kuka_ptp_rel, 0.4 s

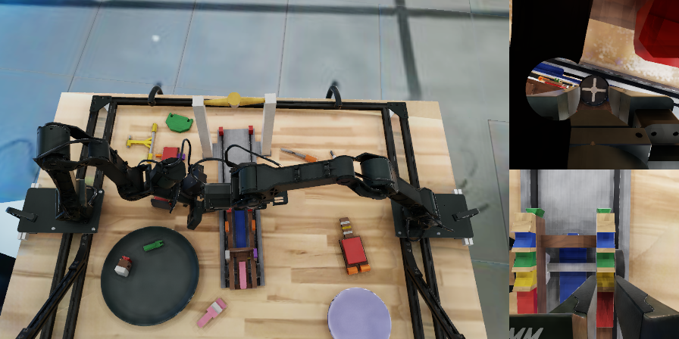R joints 2 132 114 -70 16 86, 27 -3 72, 27 3 -96, 8 -100 -1, 12. L joints 18 106 21 55 15 -9, 32 83 32, -8 -87 -49, 96 6 -28, 33. Camera -307 -1 1037, 40 -1 -92, 1 -100 2

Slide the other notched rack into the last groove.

R: PTP_REL {A1 -0.11, A2 -0.13, A3 -0.15, A4 0.11, A5 -0.15, A6 0.04}
R: GRIP(23.9)
L: PTP_REL {A1 0.01, A2 0.00, A3 0.00, A4 0.00, A5 -0.05, A6 0.00}
L: GRIP(0.0)
